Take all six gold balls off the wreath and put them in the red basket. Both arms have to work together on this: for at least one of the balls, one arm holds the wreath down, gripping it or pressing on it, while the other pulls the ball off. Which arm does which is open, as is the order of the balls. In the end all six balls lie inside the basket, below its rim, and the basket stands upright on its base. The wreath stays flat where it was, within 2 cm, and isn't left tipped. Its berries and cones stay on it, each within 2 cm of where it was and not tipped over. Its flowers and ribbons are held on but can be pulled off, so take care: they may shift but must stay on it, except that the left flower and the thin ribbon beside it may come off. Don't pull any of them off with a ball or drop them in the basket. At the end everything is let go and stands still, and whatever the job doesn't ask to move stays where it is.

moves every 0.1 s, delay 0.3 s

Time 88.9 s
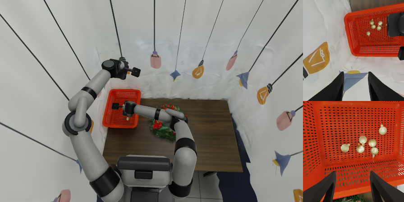C559 R456767390477595523510479597051e536704341 L454697413502597526478526406033e429639312

R521488496
R510496499
R504500498
R502500498
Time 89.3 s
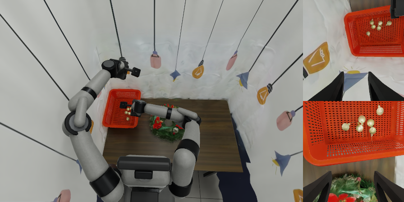C559 R469759388479595523511479597059e548700340 L454697413502597526478526406033e429639312

R501500498
R501499498
R502499499
hold
hold
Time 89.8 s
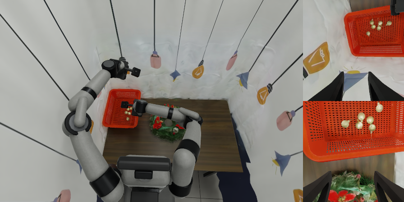C559 R470759387479595522511480597059e549699339 L454697413502597526478526406033e429639312

hold
hold
hold
hold
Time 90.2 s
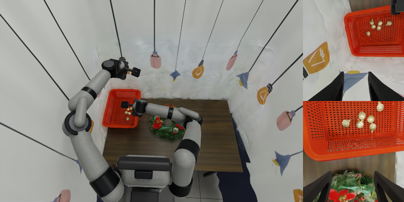C559 R470759387479595522512480597059e549699340 L454697413502597526478526406033e429639312

hold
hold
hold
hold
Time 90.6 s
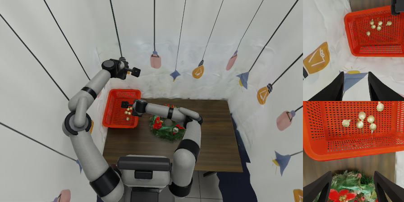C559 R470759387479595522512480597059e549699340 L454697413502597526478526406033e429639312

hold
hold
hold
hold
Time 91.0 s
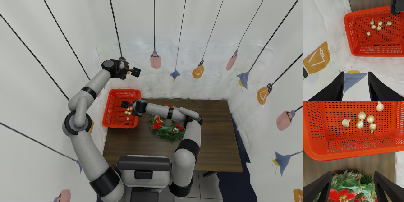C559 R470759387479595522512480597059e549699340 L454697413502597526478526406033e429639312

done
